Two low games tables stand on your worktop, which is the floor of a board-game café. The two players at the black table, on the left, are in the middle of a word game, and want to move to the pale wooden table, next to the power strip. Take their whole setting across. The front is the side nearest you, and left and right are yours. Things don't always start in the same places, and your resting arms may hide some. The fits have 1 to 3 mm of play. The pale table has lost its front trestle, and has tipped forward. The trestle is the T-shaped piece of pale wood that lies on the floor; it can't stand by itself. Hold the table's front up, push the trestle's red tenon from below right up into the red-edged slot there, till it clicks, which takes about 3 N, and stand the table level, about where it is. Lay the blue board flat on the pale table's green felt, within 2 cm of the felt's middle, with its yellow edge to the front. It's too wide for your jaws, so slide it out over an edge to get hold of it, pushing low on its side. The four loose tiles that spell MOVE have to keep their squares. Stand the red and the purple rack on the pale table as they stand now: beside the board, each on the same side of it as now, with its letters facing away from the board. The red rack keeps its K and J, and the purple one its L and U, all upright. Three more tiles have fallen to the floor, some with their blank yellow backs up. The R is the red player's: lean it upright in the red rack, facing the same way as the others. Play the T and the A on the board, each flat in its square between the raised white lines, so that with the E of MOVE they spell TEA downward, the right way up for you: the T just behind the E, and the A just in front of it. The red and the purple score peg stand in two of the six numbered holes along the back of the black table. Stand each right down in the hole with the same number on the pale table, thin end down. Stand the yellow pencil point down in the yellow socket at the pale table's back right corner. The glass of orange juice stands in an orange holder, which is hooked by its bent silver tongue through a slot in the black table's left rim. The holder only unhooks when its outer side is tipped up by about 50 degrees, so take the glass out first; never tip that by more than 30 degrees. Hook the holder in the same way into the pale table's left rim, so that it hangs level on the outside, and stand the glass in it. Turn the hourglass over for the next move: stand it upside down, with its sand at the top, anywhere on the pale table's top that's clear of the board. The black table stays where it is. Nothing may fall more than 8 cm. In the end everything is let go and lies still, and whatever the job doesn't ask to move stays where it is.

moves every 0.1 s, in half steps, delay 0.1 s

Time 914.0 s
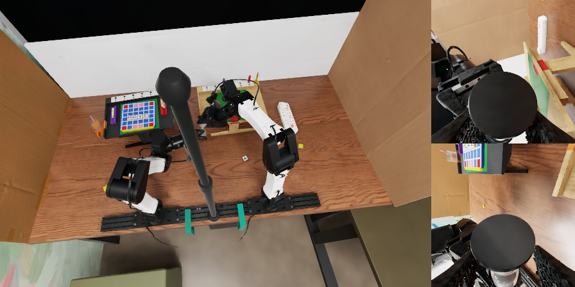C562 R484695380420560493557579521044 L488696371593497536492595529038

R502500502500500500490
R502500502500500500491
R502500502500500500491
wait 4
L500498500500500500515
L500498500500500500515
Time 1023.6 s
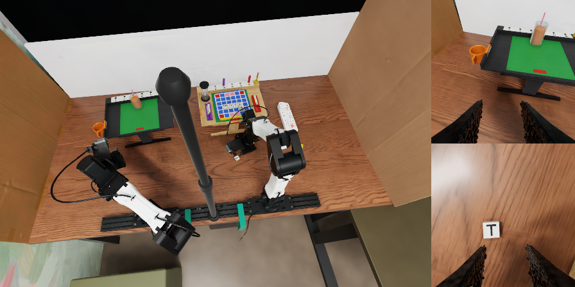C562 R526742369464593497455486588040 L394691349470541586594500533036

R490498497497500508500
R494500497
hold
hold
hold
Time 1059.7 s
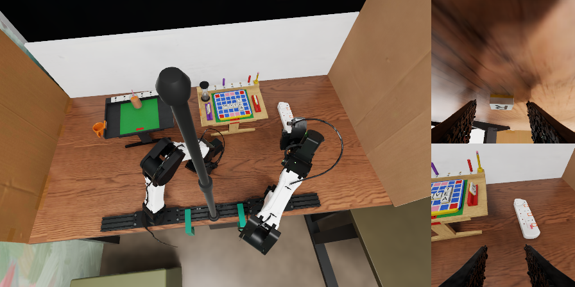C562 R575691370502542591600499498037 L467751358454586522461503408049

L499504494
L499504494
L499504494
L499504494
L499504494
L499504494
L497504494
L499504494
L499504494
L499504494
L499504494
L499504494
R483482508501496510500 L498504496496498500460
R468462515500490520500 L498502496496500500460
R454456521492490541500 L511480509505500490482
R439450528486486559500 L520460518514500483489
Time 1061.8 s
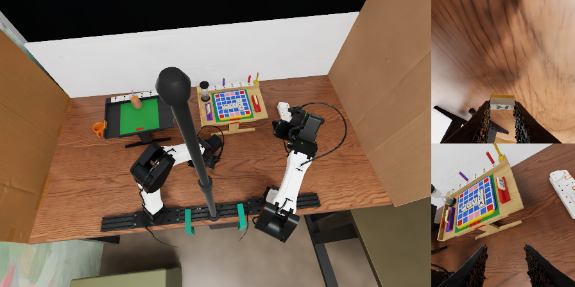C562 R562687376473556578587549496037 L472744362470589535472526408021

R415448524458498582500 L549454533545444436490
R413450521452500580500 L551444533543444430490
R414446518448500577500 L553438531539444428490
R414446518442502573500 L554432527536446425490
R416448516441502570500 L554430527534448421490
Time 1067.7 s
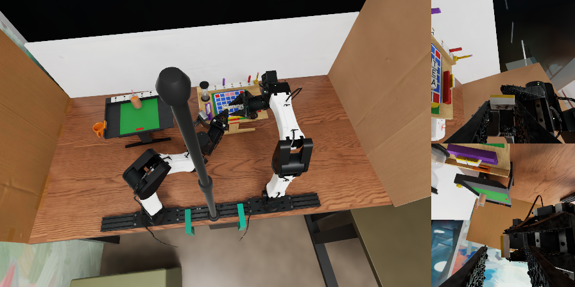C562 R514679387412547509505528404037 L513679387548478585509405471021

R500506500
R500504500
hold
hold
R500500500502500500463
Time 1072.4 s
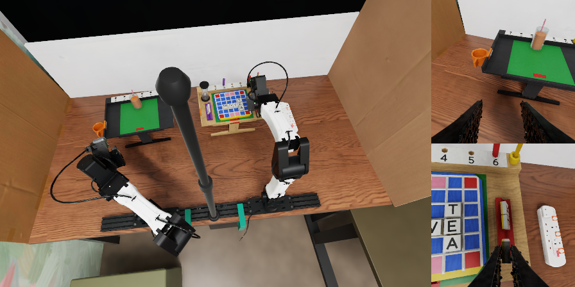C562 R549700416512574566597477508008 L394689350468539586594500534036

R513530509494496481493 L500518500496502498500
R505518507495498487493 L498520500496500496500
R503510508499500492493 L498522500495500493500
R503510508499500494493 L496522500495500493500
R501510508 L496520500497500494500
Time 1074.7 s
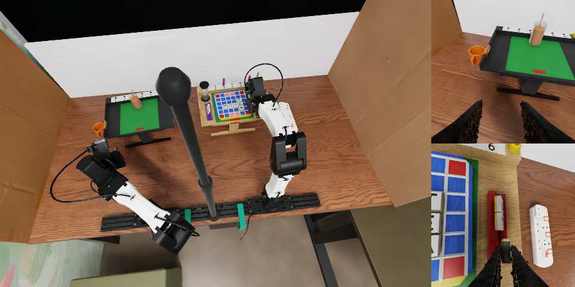C562 R551706417519575563593466512008 L394691350471541586595500532036

R500522504494500499493
R500518502
R500514502496500500493
R500512500
R500510500
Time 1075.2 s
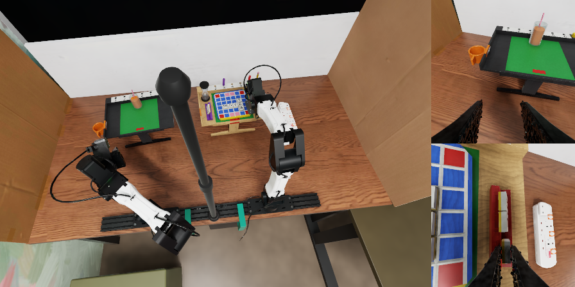C562 R551710418520577560593466513008 L394691350471541586595500532036

R500510500
R500510498
R500510498
R500510496
R500510496
R500510496
R500510496
R500510496
R500508496
R500508496
R500508496
R500508496
R500508496
R500508498
R500508498
R500508498
R500508498
R500508498
R500506498
R502506498
R502506498
R502506498
R502506498496500500514 L482508514502502502495
R502506498496500500512 L465516529504504504495
R501476494506500501509 L439542548506506503500
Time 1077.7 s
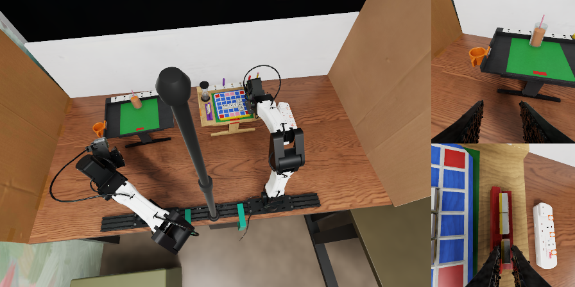C562 R551710418521577560593465512014 L392690351470539587595501532033

R497444492514498503500 L424568557504508498500
R505416486521500506500 L413592564501510492500
R516388481529502509500 L411604567499512490500
R531384447539502516500 L415596566499514492500
R549394412546504523500 L419576566502514498500
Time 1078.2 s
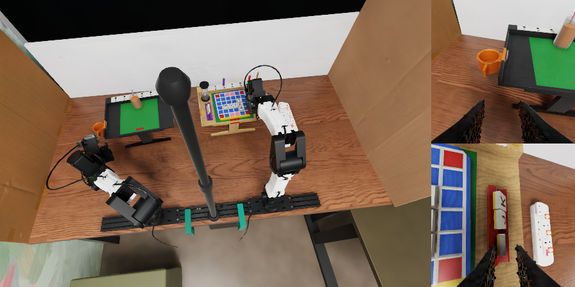C562 R552707416520575563593466511019 L373707365475538589596497528032

R562414386547504529500 L428534559507512507500
R558426379547500531500 L437512548509510509500
R555434377545498531500 L464484537509510513500
R549438376545494531500 L484464535509510515500
R540442381545492529500 L495458528509508515500
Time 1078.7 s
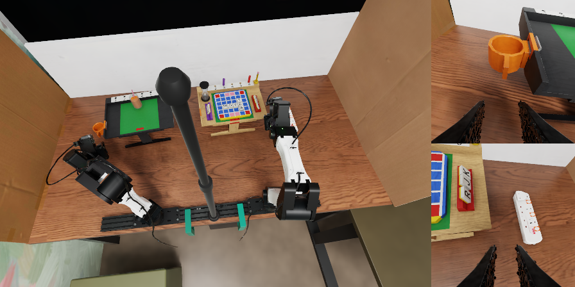C562 R568699390516561577598480496019 L361719373480538590597494523032

R531446389543488528500 L494464521507506515500
R508452416536482524500 L498474518505506511500
R490458443530476517500 L498474516505506511500
R473458473525474509500 L498474516505506511500
R469464487518478504500 L498476516505506511500
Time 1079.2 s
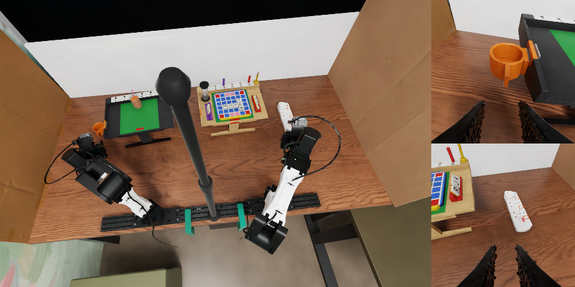C562 R579696371510548587599498490019 L360717374480536591597496523032

R472464495516484498500 L499480514503504508500
R482464494515490495500 L501490508
R488466495513494495500 L502496504
R490464495513494493500
R492468495511496495500
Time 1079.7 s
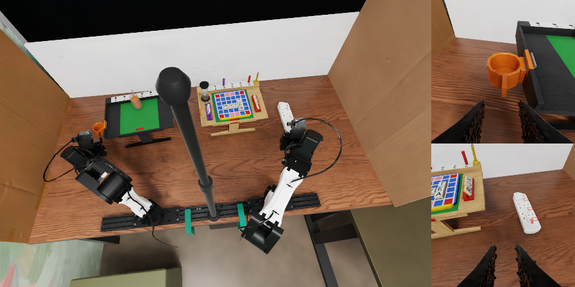C562 R576695370502545589600501497019 L360714376481534592598499520032

R496476498508498497500
R500482500
R502486500
R502488502
R502488502
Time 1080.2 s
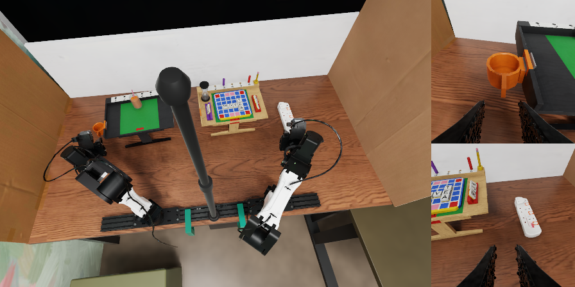C562 R575693370501542591600500498019 L361714376481534592598499520032

R502488502
R502490502
R502492502
R500494500
hold
hold
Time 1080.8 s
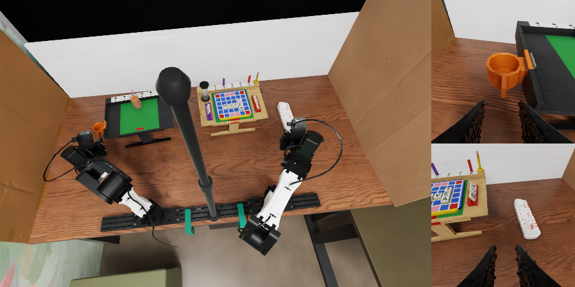C562 R575691370502541591600500498019 L361714376481534592598499520032

hold
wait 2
L496506516
L493514531
L492524539
L492536535497498494500
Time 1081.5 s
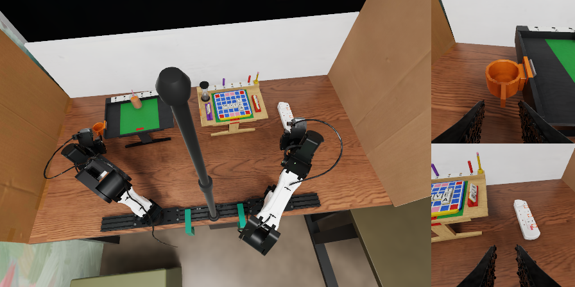C562 R575691370502541591600499498019 L360713380481532593598502519032

L491536529497496492500
L489530527499496494500
L492524515499496494500
L495522506499498494500
L496516500499498494500
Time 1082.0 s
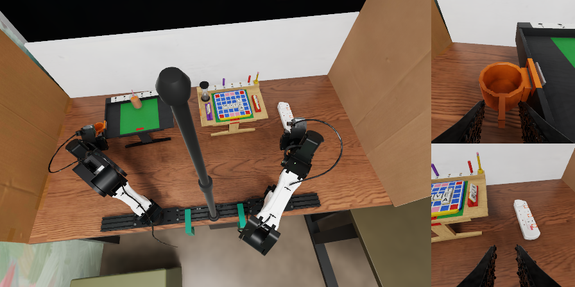C562 R575691370502541591600499498019 L359716386481532593598503519032

L498516500499498494500
L498516500497498494500
L498516500497498494500
L500514500499500494500
L500512498
L502508498
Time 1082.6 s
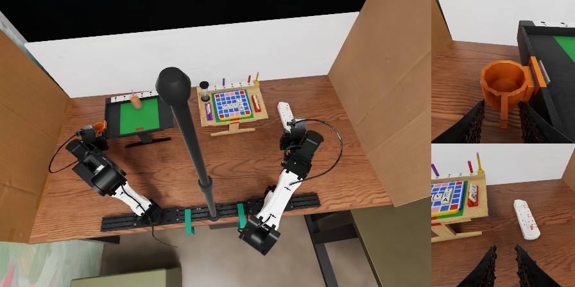C562 R575691370502541591600499498019 L359718386481533593598501520032

hold
L502502498500500500467
L502502498500500500467
L500502498500500500491
L500498498500500500494
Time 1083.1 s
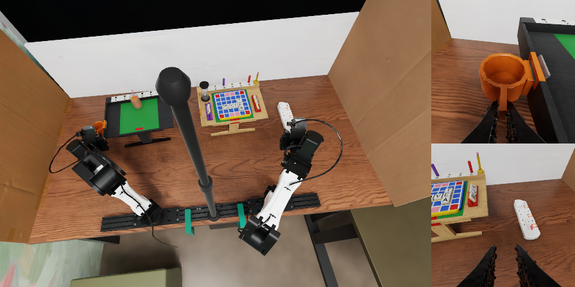C562 R575691370502541591600499498019 L359719386481533592598500520006

L500500498500500500495
L500498498500500500495
L500480500501500514495
L498464500499500528494
L496458500498498540495
L494454499497498550495
L494452499497496554495
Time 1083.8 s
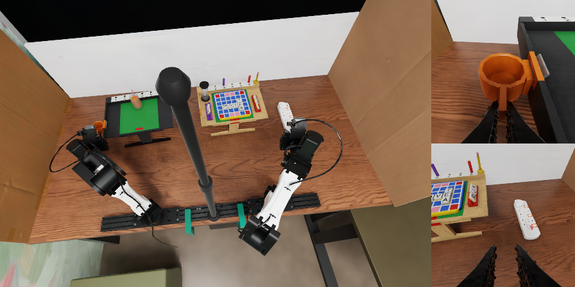C562 R575691370502541591600499498019 L359718386479533592598508519005

L494452499496496558495
L496466498493496552495
L496480498491498547495
L498484498492498535495
L500486496496498524495
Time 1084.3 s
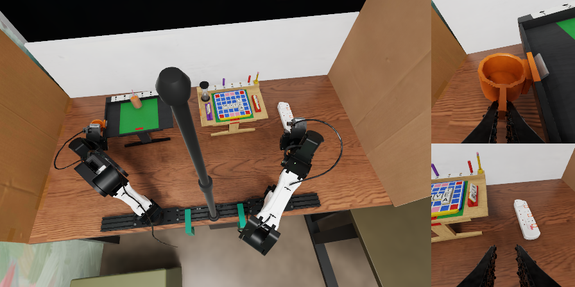C562 R575691370502541591600499498019 L358715386472531591593533517005

L500488496496496516495
L502490496499496512495
L502490496499496510495
L502490496499496510495
L500492496499496508495
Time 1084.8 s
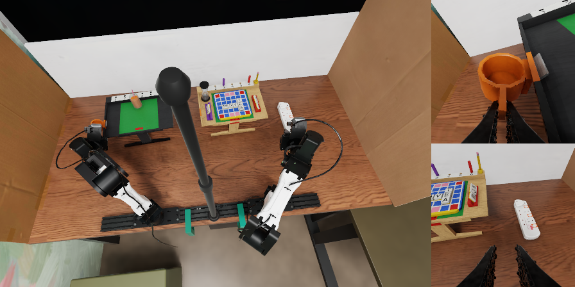C562 R575691370502541591600499498019 L358715386470530591590539517005

L500492496
L500494498
L500496498
L500496498
L502496498
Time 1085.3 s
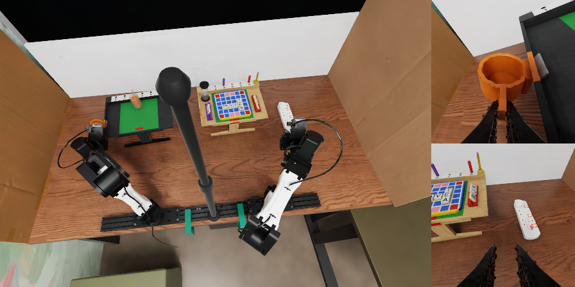C562 R575691370502541591600499498019 L358714386467530590589542518006

L500496500
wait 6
L500494500499502510495
L496490500496500520495
L496486500495500530495
L494484497492498537495
L492498497490498537495
L488512497486498537495
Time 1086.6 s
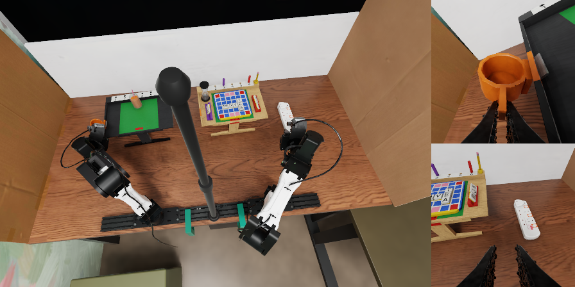C562 R575691370502541591600499498019 L357713386464527589583554517006

L475512489486494537495
L462512480486492539495
L443500484491492533495
L425490488495490528495
L446494493496492516495
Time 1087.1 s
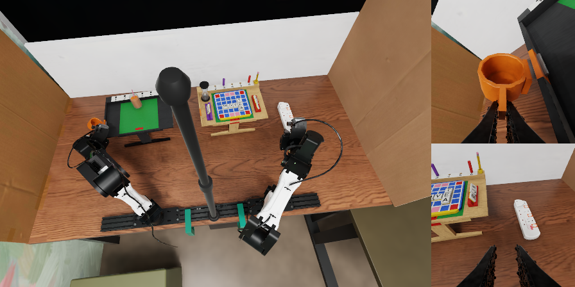C562 R575691370502541591600499498019 L355711386461521590568573512006

L474496495497494510495
L498508502
L500510502
L500510502
L498510502
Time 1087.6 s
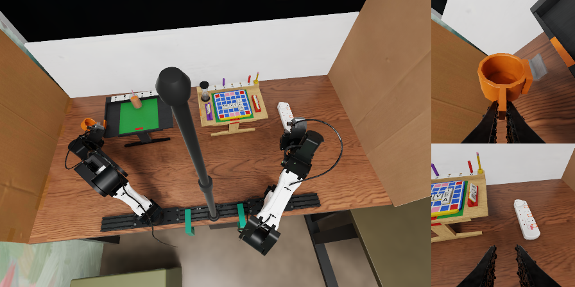C562 R575691370502541591600499498019 L350709384457519588563576514006

L498510502
L498510502
L500510502
L500508502
L500508502
L500508502
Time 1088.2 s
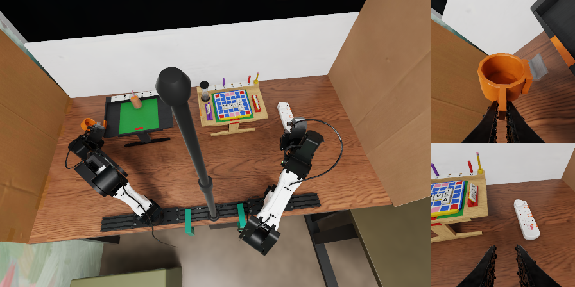C562 R575691370502541591600499498019 L350709384456519588562577514006

L500508502
L500506502
L498506500
L498506500
L498504502
L498504502
L498504500
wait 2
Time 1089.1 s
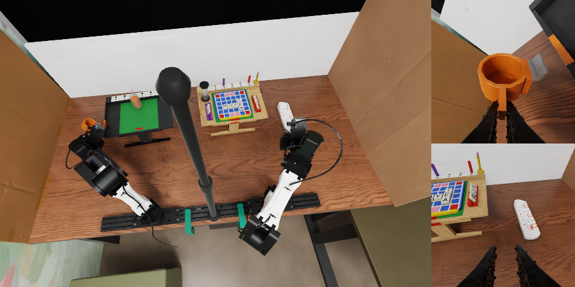C562 R575691370502541591600499498019 L350710384456520588563577514006

hold
hold
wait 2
L496458504502500502495
L491418509504500502495
L529398507506500505495
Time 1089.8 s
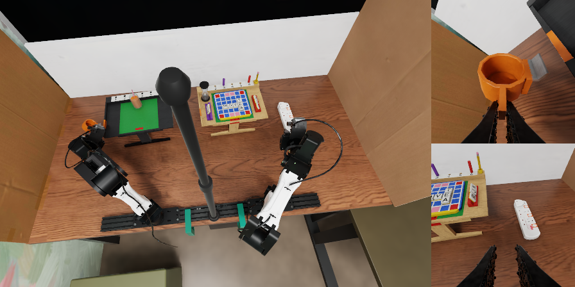C562 R575691370502541591600499498019 L350711385457524587565575511006

L568382503507498509495
L618406510507496509495
L641446512505492507495
L650492507502488500495
L640510502498482498495
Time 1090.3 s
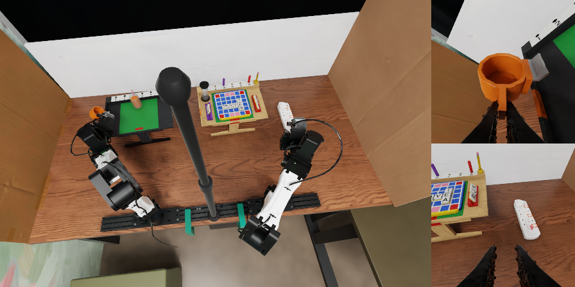C562 R575691370502541591600499498019 L371694390460520589562578510006

L633508497500478500495
L629500495502476500495
L625482496506474501495
L621468500510472501495
L619470500512470499495
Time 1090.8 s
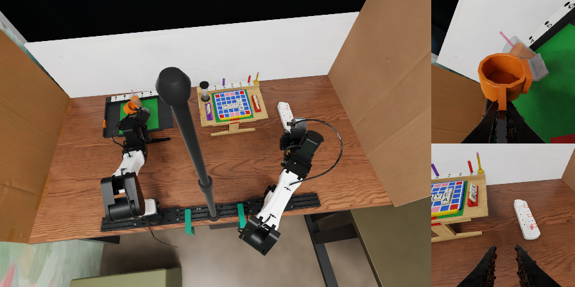C562 R575691370502541591600499498019 L407695396460521589560580508006

L617468500512470499495
L614474503510470499495
L616486506506470499495
L614488505506470499495
L614482505508470497495
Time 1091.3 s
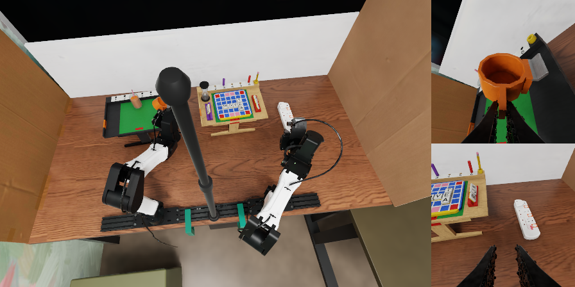C562 R575691370502541591600500498019 L440693401455520587556582510006

L614504509510470499495
L615528516510472499495
L568578503506476501495
L521608488506480499495
L500580480508486499495
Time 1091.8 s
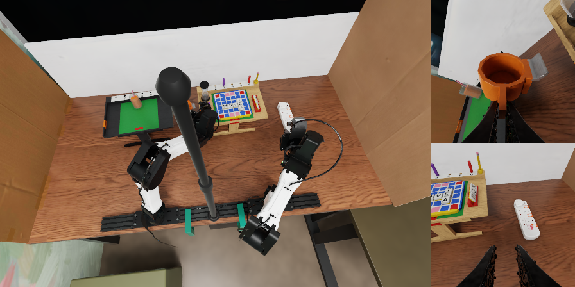C562 R575691370502541591600500498019 L467703405449521583552584511006

L501558474504492500495
L511532473500498502495
L515504473504502498495
L506492479506498497495
L494494481506496499495
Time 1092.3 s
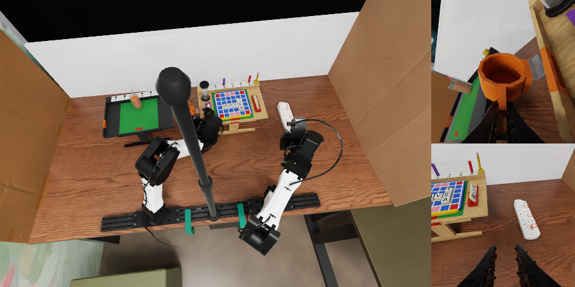C562 R575691370502541591600500498019 L470710403448519583553583514006

L488494483506494499495
L487494485504494498495
L488496483
L487496485
L489494485
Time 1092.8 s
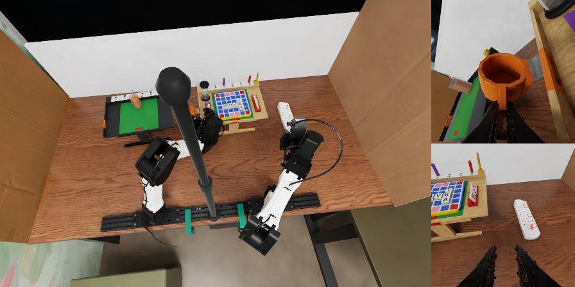C562 R575691370502541591600500498019 L470710403448519583554583515006

L493490491
L496488496
L498490498
hold
hold
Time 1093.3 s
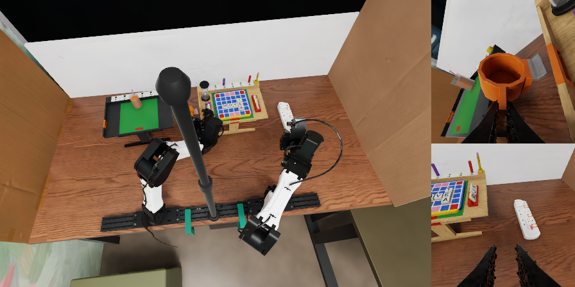C562 R575691370502541591600500498019 L469709401446518583554582518006

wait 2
L502504496498502502495
L505506494494504501495
L509504495494504501495
L510498497498504498495
L512496501501504494495
L508494503
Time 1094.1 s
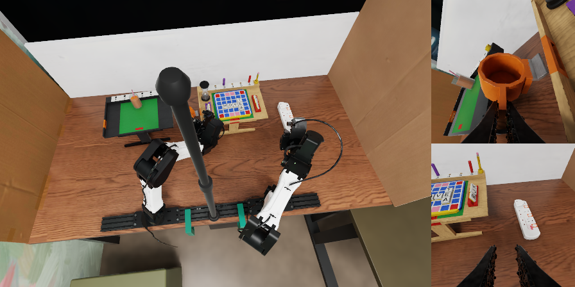C562 R575691370502541591600500498019 L469710399447519582552584514006

L507496507
L507494507
L507496507
L507496507
L507494507
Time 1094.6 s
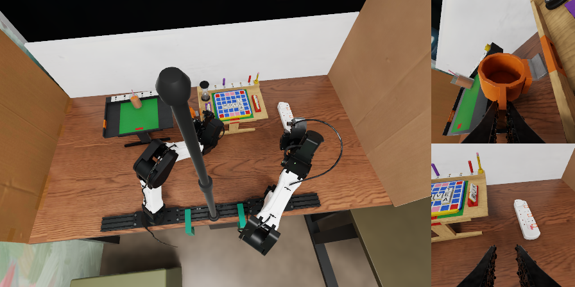C562 R575691370502541591600500498019 L470710399447520583553584514006

L505494507
L504494504
L504492504
L502492504
L502492504
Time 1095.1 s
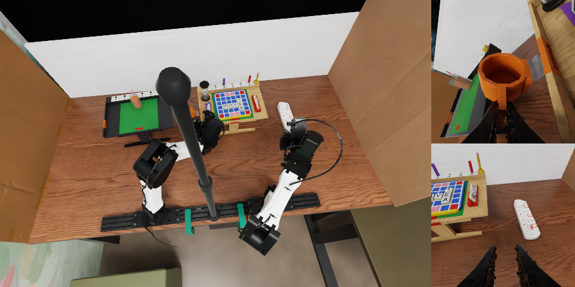C562 R575691370502541591600500498019 L470710400448521583554583513006

L500496502
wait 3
L498498498
L498498496
hold
hold
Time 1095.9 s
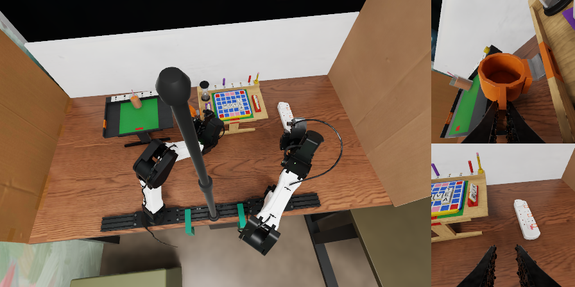C562 R575691370502541591600500498019 L471709400449520583555583514006

L498504498
L500504498
L498504496
L500504498
L500504498
L500504498
L500504498
L500504498
L498504498
hold
L498504498
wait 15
L498504500
hold
hold
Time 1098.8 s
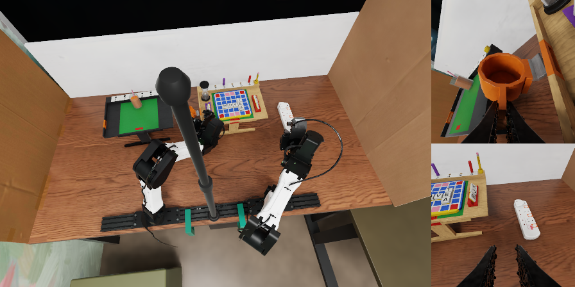C562 R575691370502541591600500498019 L470709399448520583554583514006

hold
hold
hold
hold
hold
hold
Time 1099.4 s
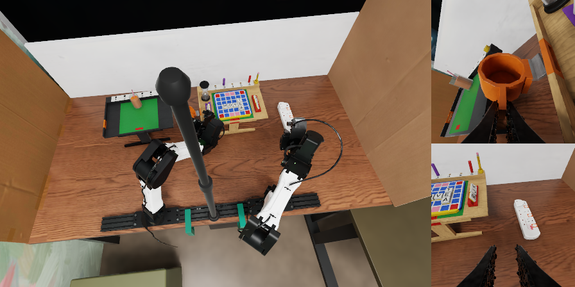C562 R575691370502541591600500498019 L470709399448520583555583514006

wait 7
L508500499
L517500496500504502495
L511512493496506504495
L505524490491510507495
L501524494491512507495
L504514500493514505495
L508504505496514504495
L509500507496514504495
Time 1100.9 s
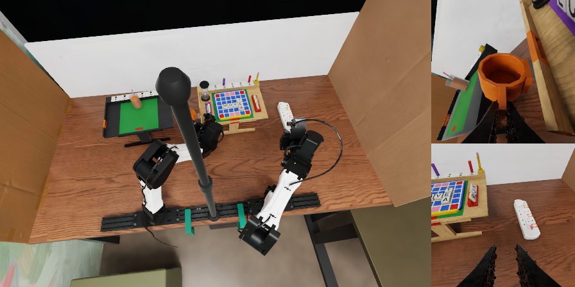C562 R575691370502541591600500498019 L471713398452520585554584511006

L515486512498512500495
L519472516502510496495
L519472516503508494495
L519472516505508492495
L519472516505508492495
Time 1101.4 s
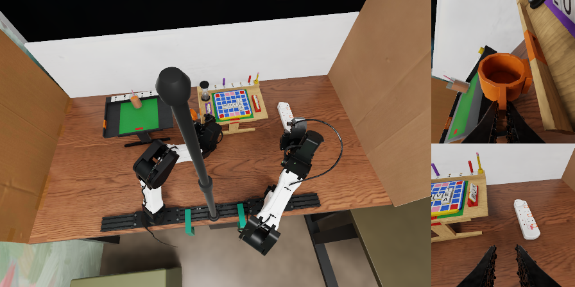C562 R575691370502541591600500498019 L471713398453520586552585509006

L519472514505508492495
L517474514505508490495
L517474514505508490495
L517474514505508490495
L517474512505506492495
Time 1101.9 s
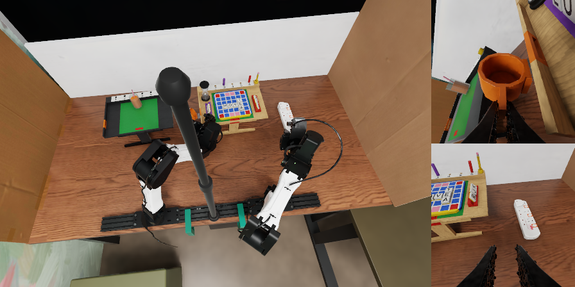C562 R575691370502541591600500498019 L471712399454520586552585508006

L515478508505504492495
L514484503505504494495
L514490501503504494495
L512494501
L510496501
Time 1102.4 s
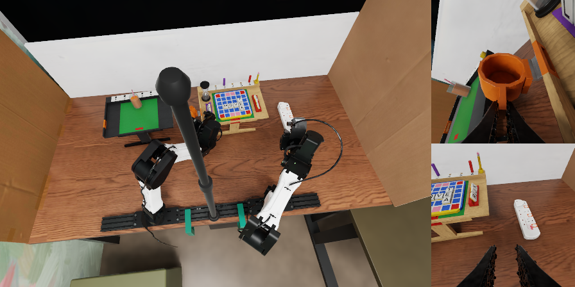C562 R575691370502541591600500498019 L471710400455520587553584509006

L508498499
L506504499
L506504499
L504504498
L504504498
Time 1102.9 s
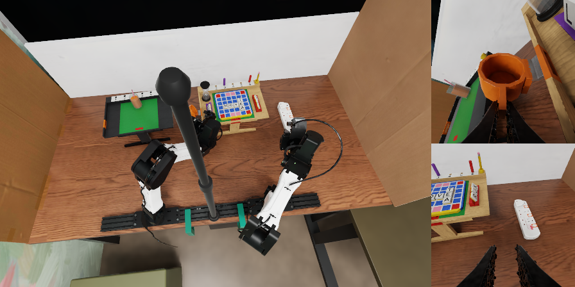C562 R575691370502541591600500498019 L472709401455520587555583509006

L504504498
L504504498
L504502498
L502502498
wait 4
L488516499496492504495
L474528499493484507495
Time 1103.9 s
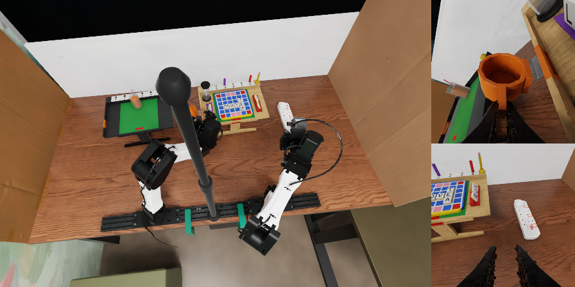C562 R575691370502541591600500498019 L472709400455520587555583509006

L464528500493478507495
L452526501495472508495
L462514498501476506495
L474502495506482503495
L474504495503484506495
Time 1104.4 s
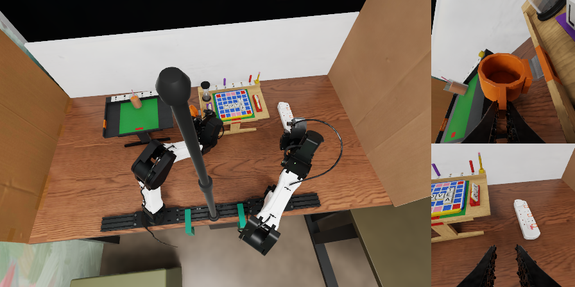C562 R575691370502541591600500498019 L472709400454523586557581509006

L472504495503484508495
L472504495503484510495
L472506495501484510495
L472506495501484510495
L472504495503484510495
L474504497501484510495
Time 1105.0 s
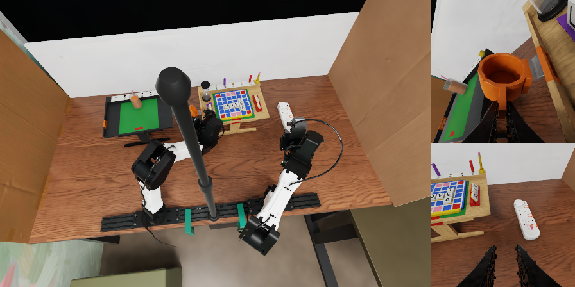C562 R575691370502541591600500498019 L472709400454523586558581510006

L474504495501484510495
L474504497501486508495
L476504498501488508495
L482508498499492506495
L490510499
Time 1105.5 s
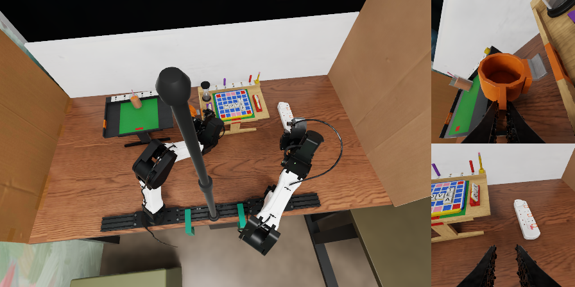C562 R575691370502541591600500498019 L471708400449520583555582514006

L494506501
L496506502
L496506502
L496504502
L498504500
L500504500
